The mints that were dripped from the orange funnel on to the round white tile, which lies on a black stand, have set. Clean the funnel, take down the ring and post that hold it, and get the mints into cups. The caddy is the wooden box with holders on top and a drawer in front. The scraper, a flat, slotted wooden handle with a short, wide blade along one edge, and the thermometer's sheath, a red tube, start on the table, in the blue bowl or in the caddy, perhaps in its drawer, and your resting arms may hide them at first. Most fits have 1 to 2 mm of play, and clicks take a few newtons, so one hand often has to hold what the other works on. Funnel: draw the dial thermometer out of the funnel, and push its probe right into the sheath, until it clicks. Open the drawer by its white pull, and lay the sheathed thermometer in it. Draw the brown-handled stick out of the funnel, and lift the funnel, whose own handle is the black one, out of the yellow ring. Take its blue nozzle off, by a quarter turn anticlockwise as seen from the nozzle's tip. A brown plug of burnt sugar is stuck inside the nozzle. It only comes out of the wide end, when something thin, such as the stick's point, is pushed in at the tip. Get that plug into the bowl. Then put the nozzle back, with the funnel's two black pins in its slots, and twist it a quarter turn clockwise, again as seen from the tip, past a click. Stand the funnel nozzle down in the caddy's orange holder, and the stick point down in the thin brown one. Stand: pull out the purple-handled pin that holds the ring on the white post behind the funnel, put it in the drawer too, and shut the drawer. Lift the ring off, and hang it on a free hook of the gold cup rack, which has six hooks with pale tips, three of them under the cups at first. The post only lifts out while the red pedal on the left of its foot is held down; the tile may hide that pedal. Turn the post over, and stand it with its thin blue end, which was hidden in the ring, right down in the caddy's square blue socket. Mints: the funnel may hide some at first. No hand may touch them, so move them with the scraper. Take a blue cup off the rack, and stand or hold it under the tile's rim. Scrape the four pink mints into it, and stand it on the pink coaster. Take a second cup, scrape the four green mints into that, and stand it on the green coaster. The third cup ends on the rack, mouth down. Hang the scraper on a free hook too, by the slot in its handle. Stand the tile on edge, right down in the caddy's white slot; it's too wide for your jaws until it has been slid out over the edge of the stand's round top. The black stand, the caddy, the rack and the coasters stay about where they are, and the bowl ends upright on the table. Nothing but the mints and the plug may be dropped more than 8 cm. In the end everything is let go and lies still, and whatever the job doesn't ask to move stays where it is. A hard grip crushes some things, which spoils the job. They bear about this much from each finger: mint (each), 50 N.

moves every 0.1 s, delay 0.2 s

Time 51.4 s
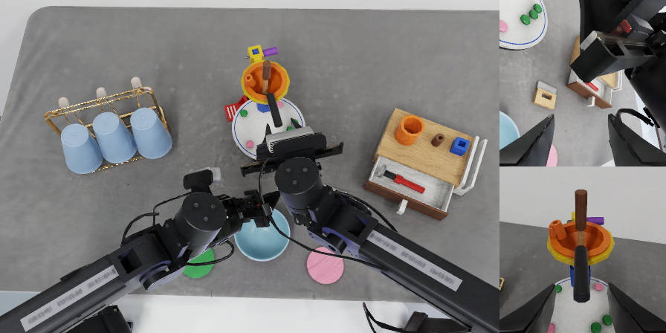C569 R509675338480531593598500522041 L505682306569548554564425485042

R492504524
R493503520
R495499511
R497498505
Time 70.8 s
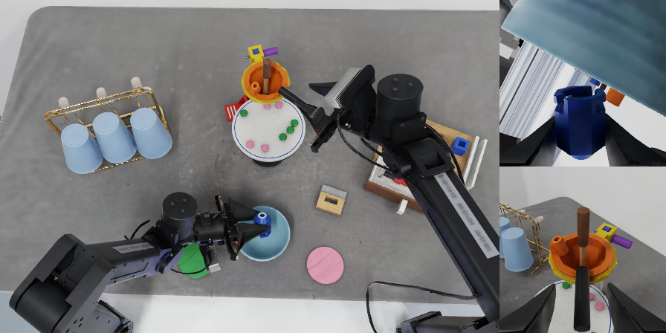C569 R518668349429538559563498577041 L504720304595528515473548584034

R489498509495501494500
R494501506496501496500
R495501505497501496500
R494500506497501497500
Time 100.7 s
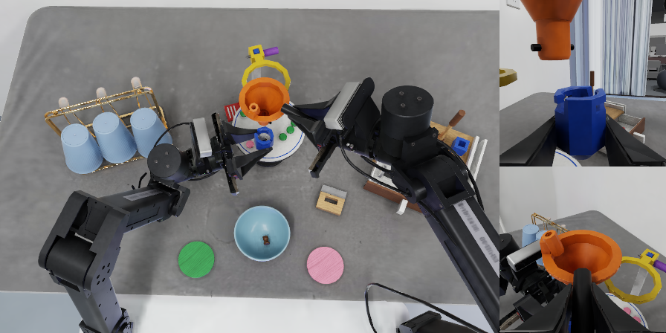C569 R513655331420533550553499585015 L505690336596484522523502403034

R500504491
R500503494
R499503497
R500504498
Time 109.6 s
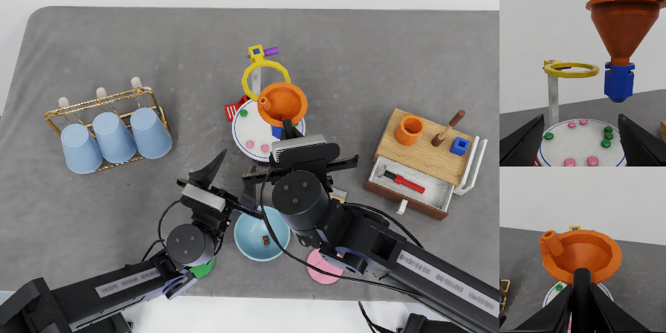C569 R513658326487533593599500514015 L490685327541492591591498459058

R534515511499515500490 L478512512486492501517
R533515511499514499490 L479511511487492501509
R533514511499514499490 L477512511486492501500
R534514511499515500490 L474511513485491501500
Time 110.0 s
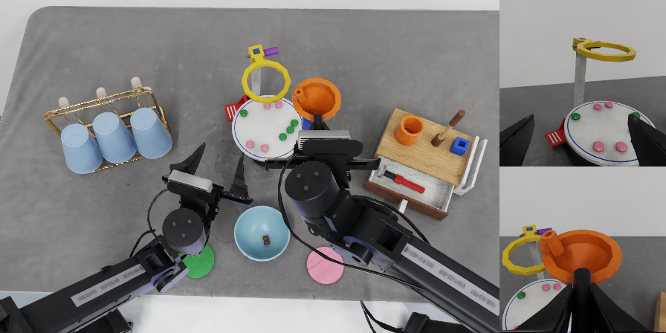C569 R526663331504533594600500496015 L482688332531508595595494469074

R528512508500513500490 L480509510487493500500
R522511506500510499490 L481510509488494500500
R519510506499508499490 L479510510487494500500
R525511509499511500490 L481508509488494500500
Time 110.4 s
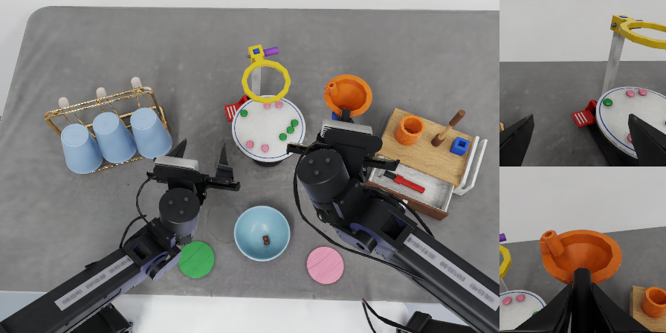C569 R537666335520533592598501479015 L473692337520524595598492482074

R531514510499514499490 L486507506490495500500
R535517511499516499490 L485508507490495500500
R536516512499516499490 L482509509489494500500
R532514511499514499490 L484508509490495500500
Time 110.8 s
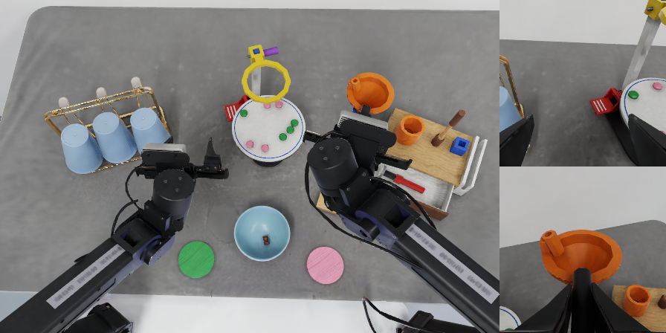C569 R547669338533534588594501465015 L466694340512537592599492491074

R532514510499514499490 L482509509488494500500
R534515511499515499490 L480510510487493500500
R533515510499515499490 L480510509487493501500
R532514510500515499490 L477511510486492501500
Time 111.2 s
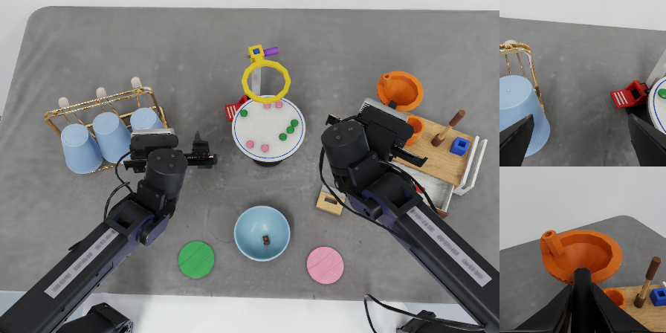C569 R560674343548534581586501448015 L458696344504549587600492500074

R530513510500514500490 L476511511485492500500
R525510507500511500490 L480510508488493500500
R514511503500507499490 L484509506489494500500
R507512501500504499490 L485508507490495500500
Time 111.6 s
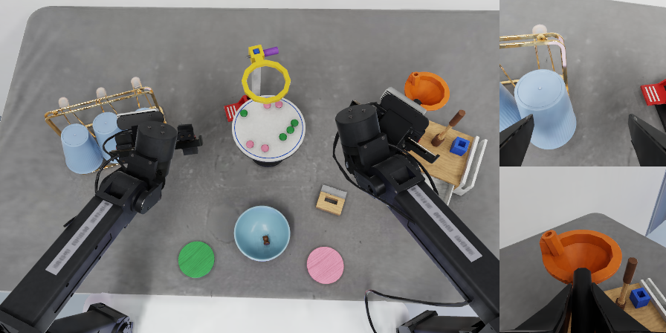C569 R572679347562535571575501434015 L449699348494562578599495512074

R505514500 L486507506491495500500
R505513500 L489507505492496500500
R503511500 L492505504494497500500
R501508500 L493504503495497499500
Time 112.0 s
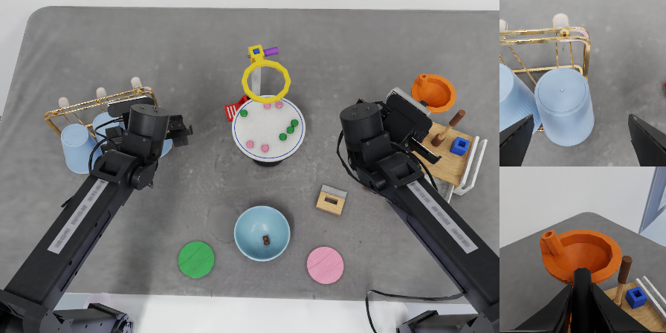C569 R575682348565534568572502431015 L443701350488571570598498519074

R501506499 L494504503496497499500
R501505499 L493504503496497500500
R501505499 L493504504496497500500
R501505499 L494503504496497500500
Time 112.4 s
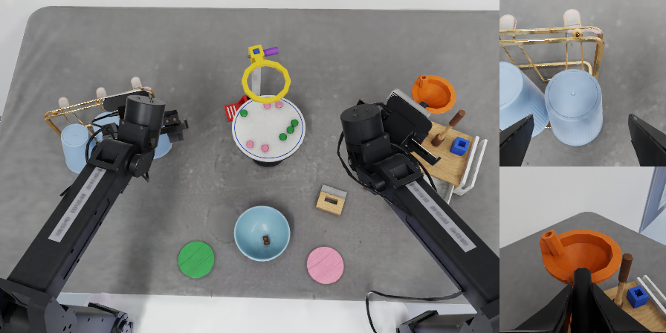C569 R575683348565534568572502430015 L441702351485575565597500522074

R501505499 L497503502497498499500
R501504499 L499503500
R500502499 L500502501
hold
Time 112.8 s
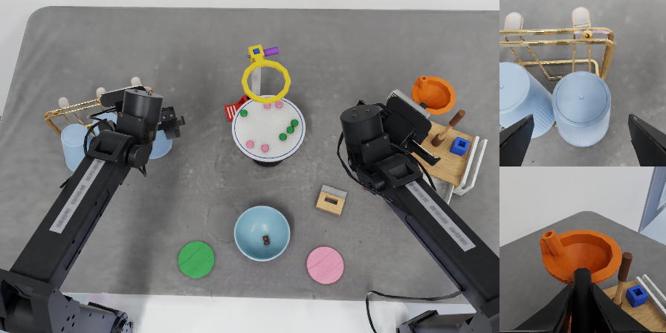C569 R575684348565534568572502430015 L439703352484577562597501525074

hold
hold
hold
hold
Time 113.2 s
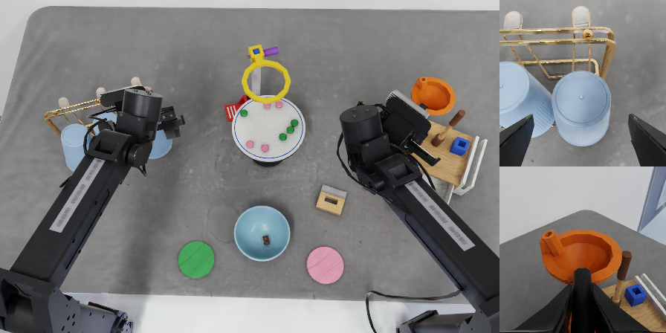C569 R576684348565534568572501430015 L439703352484577562597501525074

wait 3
R500505501 L498507504500501500500
R499510502500501500490 L497514509501501500500
R499516502 L496519513
R499518501 L497520515
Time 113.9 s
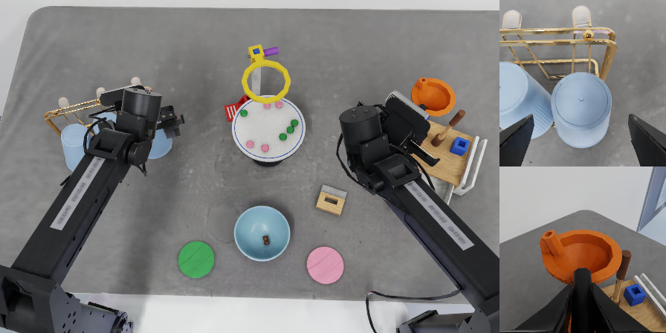C569 R576685348566534567571500430015 L438705353484577561597500525074

R500518501 L497516513
R500517501 L497513511
R500519501 L499506506
R500519501 L500503503
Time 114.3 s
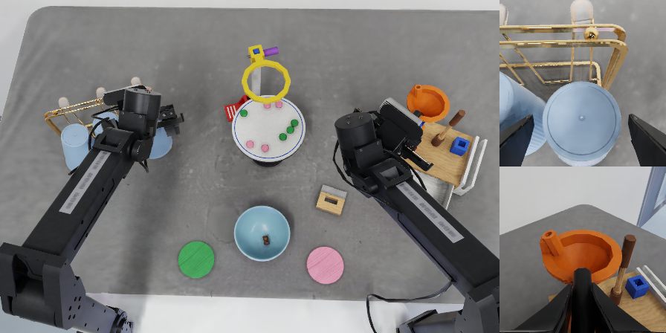C569 R575692348566534567571499430015 L437712358484577562597499525074

R500516501 L501501500500502501460
R500513501 L500501500500502501460
R500507501 L500492499502501501460
R500502501 L500483498504501501460
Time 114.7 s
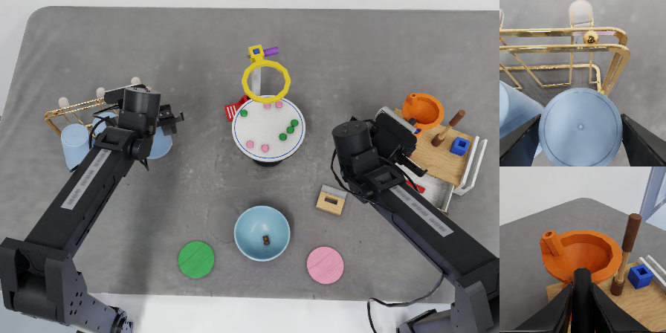C569 R575699348566534567571499430015 L437713359485577562597500525061

L500469497506500502460
L500460498507500502460
L499471499505500502490
L498474498503500502490
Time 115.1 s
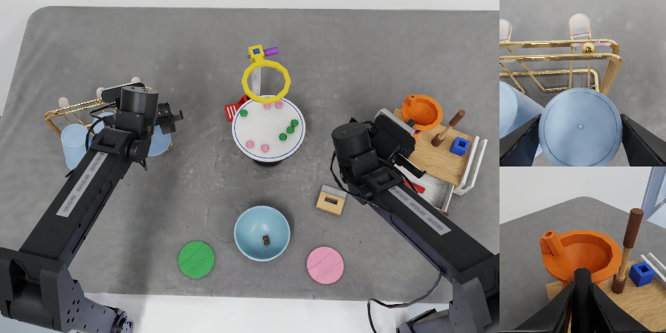C569 R575700348566534567571499430015 L437706359485574565597499524061

L499473498
L499470499503500501490
L498474498503499501490
L498482497
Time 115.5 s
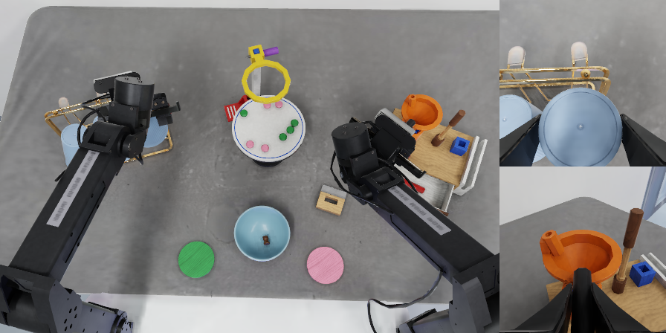C569 R575700348566534567571500430015 L437696359485572568597499523061

L498484498
L499486499
L499486499
L499488499
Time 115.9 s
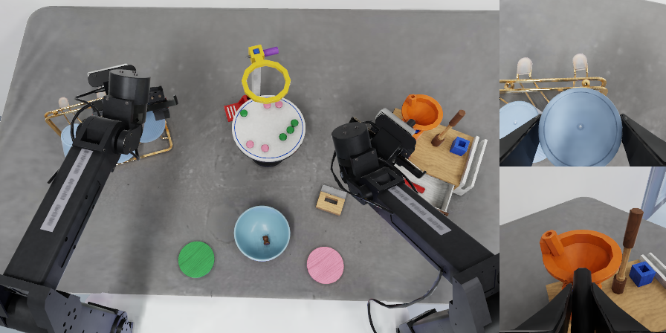C569 R575700348566534567571500429015 L437690358484571569597499524061

L498489500
L499490500
L499491500
L498494500
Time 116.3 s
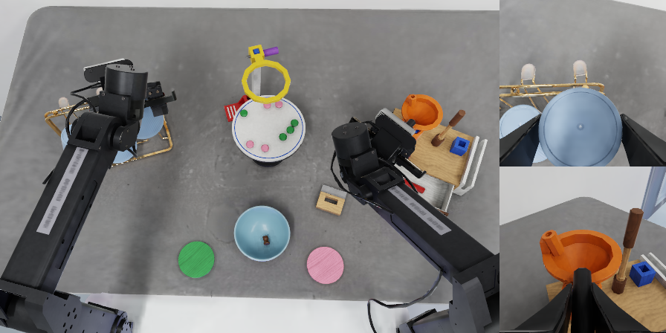C569 R575700348566534567571500430015 L437686358484571569597498523061

L499497500
L499498500
L499498500
L499498501
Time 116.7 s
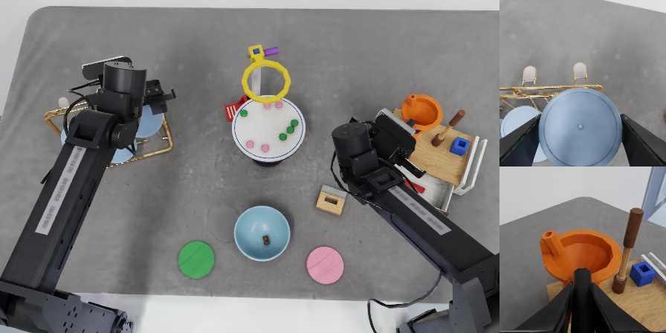C569 R575700348566534567571500430015 L437685358484571569597499523061

L499498501
L499498501
hold
hold
hold
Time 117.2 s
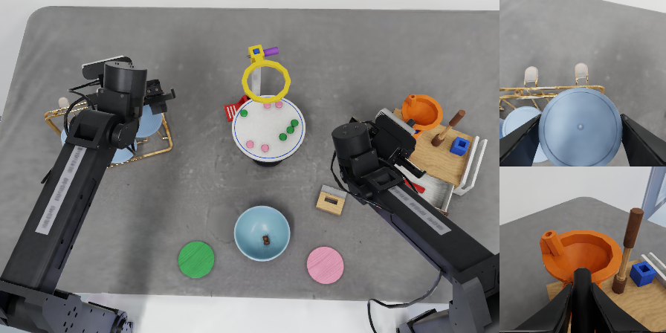C569 R575700348566534567571500430015 L437685358484571569597499524060

hold
R500500500500500500528
R500500500500500500528
R491496491500500500521
R483492482
R477488476499498502500
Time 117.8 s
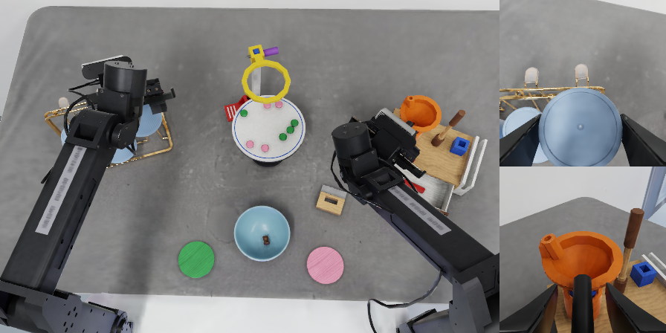C569 R575700348566534567571501429039 L437684358483570569597499524060

R477488474499498504500
R480491480499495508500
R484493486500492511500
R487496493500491513500
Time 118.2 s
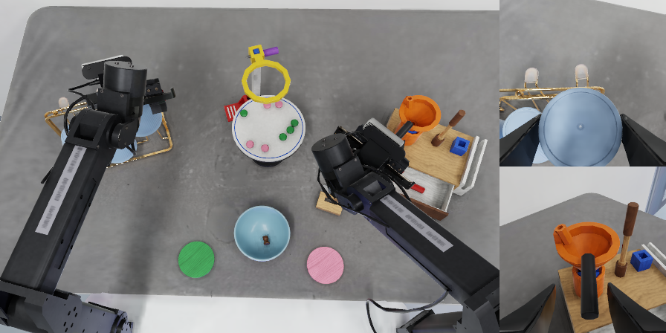C569 R566696341562537569573504432041 L437684359483570569597499524060

R488499496499491512500
R489501498499492510500
R491500500499492510500
R488499503500490512500
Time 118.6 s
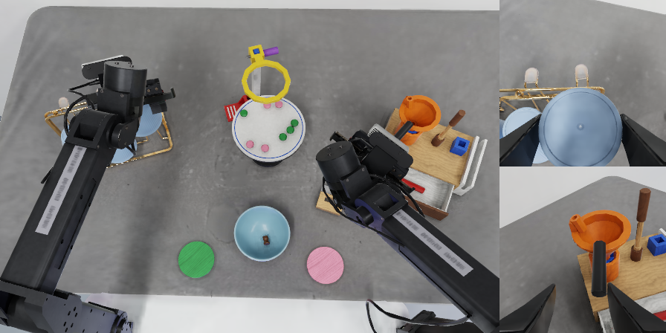C569 R561693338548544575578517440041 L437684359483570569597499524060

R485498506500488515500
R482497509500487516500
R481497511500486516500
R479497513500486516500
